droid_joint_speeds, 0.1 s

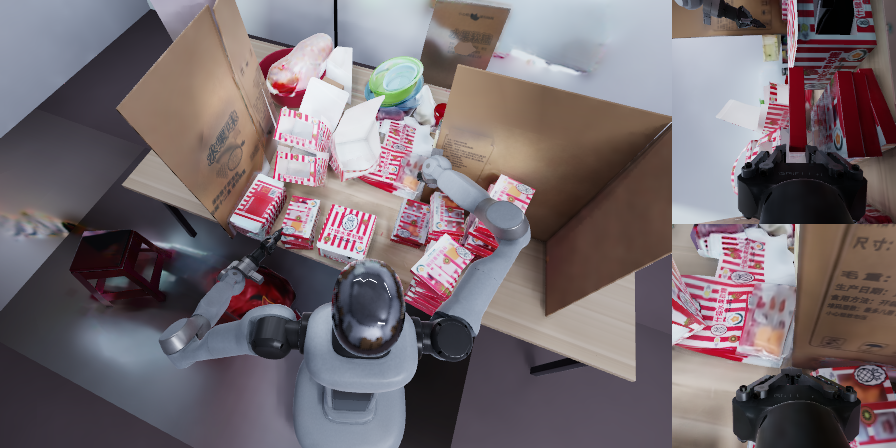R joints -144 -59 84 65 150 -30 40, 726 -293 227, 46 -10 -88, -21 -98 0, 0. L joints 82 -29 -7 -82 47 -19 -37, 504 320 140, 82 -56 -7, -5 4 -100, 25. Camera -184 43 1466, 48 3 -87, 4 -100 -1

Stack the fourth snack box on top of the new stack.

[0.00, 0.00, 0.00, 0.00, 0.00, 0.00, 0.00, 1.00, -0.16, -0.17, 0.11, 0.27, 0.18, -0.06, -0.09, 0.79]
